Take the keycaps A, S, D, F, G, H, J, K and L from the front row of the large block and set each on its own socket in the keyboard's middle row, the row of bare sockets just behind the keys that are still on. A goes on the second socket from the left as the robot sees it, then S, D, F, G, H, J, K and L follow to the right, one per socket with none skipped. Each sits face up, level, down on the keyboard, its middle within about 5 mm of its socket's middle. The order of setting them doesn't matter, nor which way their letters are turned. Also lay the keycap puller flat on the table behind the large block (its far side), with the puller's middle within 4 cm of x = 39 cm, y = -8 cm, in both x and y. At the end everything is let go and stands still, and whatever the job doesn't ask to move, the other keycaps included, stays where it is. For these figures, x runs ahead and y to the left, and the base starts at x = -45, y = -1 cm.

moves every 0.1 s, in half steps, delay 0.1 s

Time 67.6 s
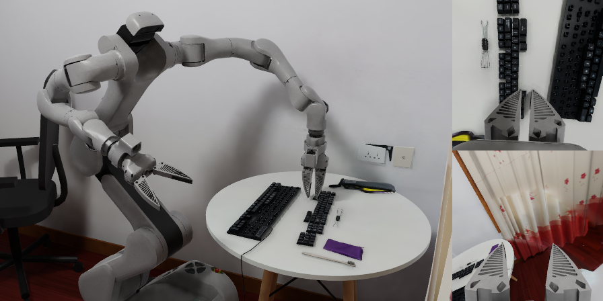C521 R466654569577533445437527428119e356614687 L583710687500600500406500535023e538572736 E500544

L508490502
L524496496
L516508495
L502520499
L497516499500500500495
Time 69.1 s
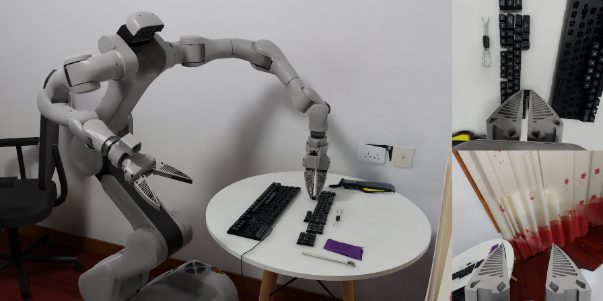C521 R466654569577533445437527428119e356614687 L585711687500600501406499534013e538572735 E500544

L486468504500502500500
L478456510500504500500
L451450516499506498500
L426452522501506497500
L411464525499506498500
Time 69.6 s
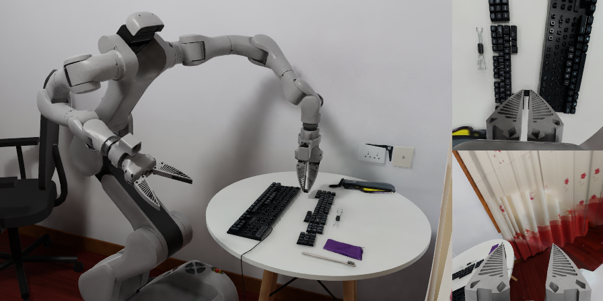C521 R466654569577533445437527428119e356614687 L575703689499600501407499537013e535568744 E500544

L408476525499506498500
L405490527499506498500
L404500525499506498500
L445514515
L488524503
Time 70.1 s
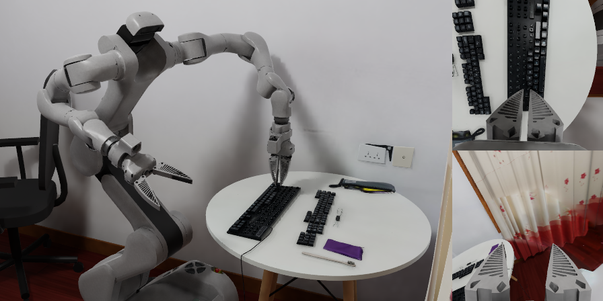C521 R466654569577533445437527428119e356614687 L551700696500600501410499543013e528567759 E500544

L502524503
L499518503
L500510500
L502504499
hold
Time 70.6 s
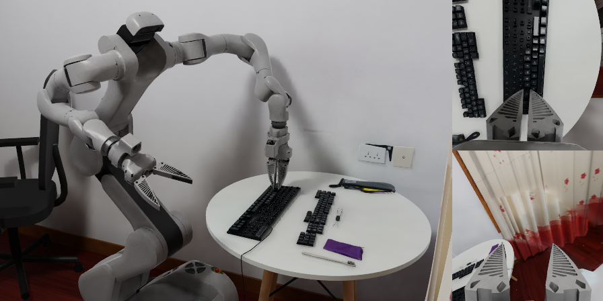C521 R466654569577533445437527428119e356614687 L550704696500600501410500543013e528569759 E500544

hold
hold
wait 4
L499506498
L499510498
L500512500
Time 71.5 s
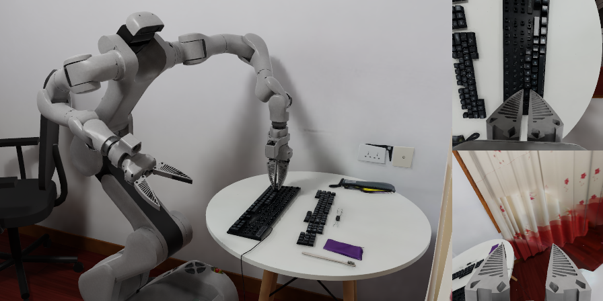C521 R466654569577533445437527428119e356614687 L550705696500600501410500543013e529569758 E500544

L500510500
L500506500500500500514
L502504499500500500511
L502502499500500500506e505490489
L502500499e505486489
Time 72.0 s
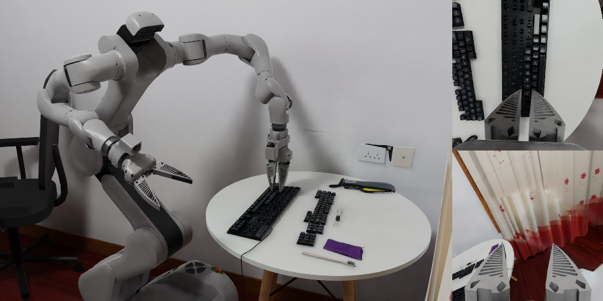C521 R466654569577533445437527428119e356614687 L550707696500600501410499543023e529569757 E500544

L508484494
L511478495
L531482496502496499500
L552484495501494497500
L577490493500494500500
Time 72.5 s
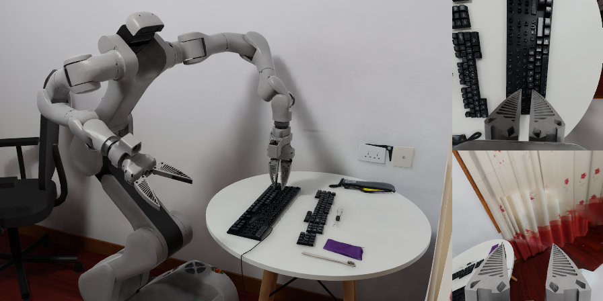C521 R466654569577533445437527428119e356614687 L554704695500600501409499541023e530567755 E500544

L590494488500494500500
L598498488502494499500
L593502492503494501500
L602506490500494500500
L608510489500494500500
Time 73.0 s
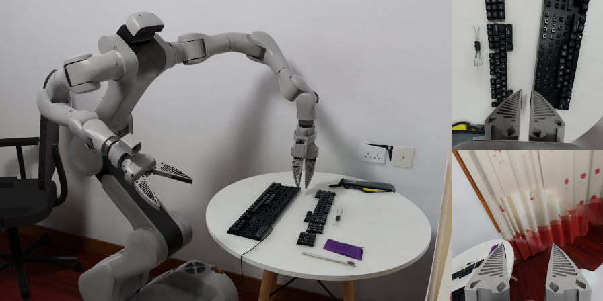C521 R466654569577533445437527428119e356614687 L577702692500600500407500536023e535565745 E500544

L563522497
L517534501
L501528502
L502518503
L504508502
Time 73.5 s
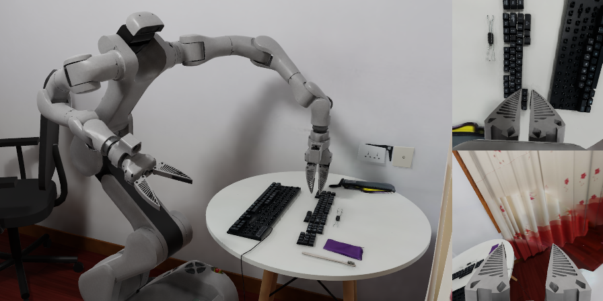C521 R466654569577533445437527428119e356614687 L587707691499600501406499534023e538569736 E500544

L503502501
L504500499
L506500501
L506500501
L504498502
L503498501
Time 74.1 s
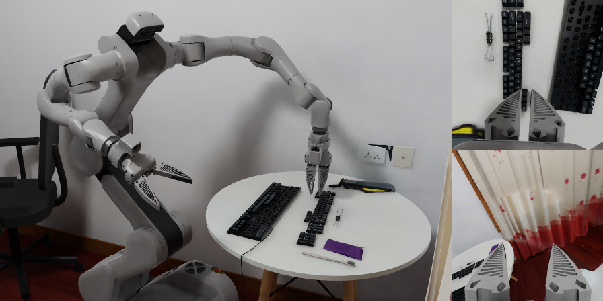C521 R466654569577533445437527428119e356614687 L587708691499600501406499534023e538569736 E500544

hold
hold
hold
L497506502
L494512502
L489514505
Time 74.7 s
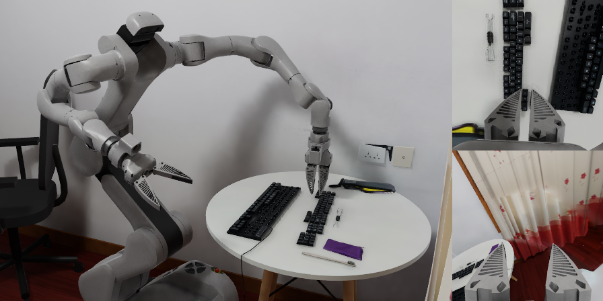C521 R466654569577533445437527428119e356614687 L588708691500600500406500534023e538569736 E500544

L484514508
L483510511
L482506512
L489496509
L496488508
